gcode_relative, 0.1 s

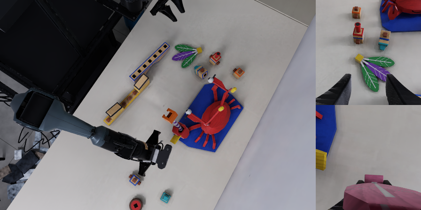R 459 -198 87, 44 13 -89, 23 -97 -3, 20. L 231 278 201, 76 -8 -65, -10 -99 0, 42. Camera 453 -195 964, -12 18 -98, 84 55 0

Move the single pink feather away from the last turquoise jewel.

T1 G91 G1 X-11.3 Y4.7 Z3.6 A0.0 B0.1 C-1.7 S0.0
T2 G91 G1 X0.0 Y0.0 Z0.0 A0.0 B0.0 C0.0 S43.8
